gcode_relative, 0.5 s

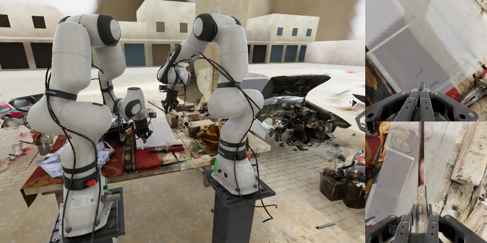R 587 -153 159, 18 20 -96, 34 -93 -12, 28. L 440 33 33, 18 -12 -98, -62 -78 -2, 0. Camera -681 145 562, 90 -29 -34, -30 -95 0

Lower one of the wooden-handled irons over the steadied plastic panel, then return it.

T1 G91 G1 X0.2 Y-60.2 Z1.5 A2.6 B3.3 C-9.2 S0.0
T2 G91 G1 X-0.2 Y0.8 Z21.7
